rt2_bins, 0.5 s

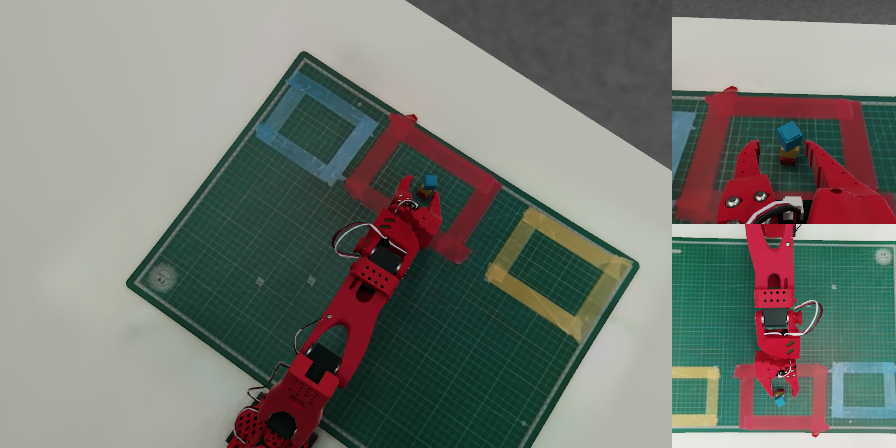R 372 32 76, 81 5 -59, 6 -100 0, 33. Camera 158 17 764, 15 11 -98, 59 -81 0

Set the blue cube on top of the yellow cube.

0 97 127 144 128 129 128 178
